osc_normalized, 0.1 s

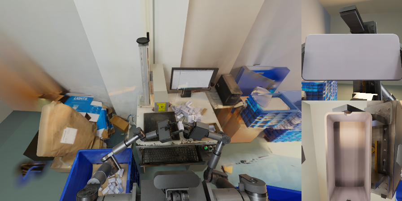R 428 -137 285, 31 94 13, 0 14 -99, 79. L 427 -121 287, -1 -88 47, -100 0 -1, 64. Camera -74 80 1084, 69 -1 -72, -4 -100 -3

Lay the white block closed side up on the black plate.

[0.004, -0.101, 0.065, 0.000, -0.005, -0.006, -0.99, 0.000, 0.000, 0.000, 0.000, 0.000, 0.000, -0.44]
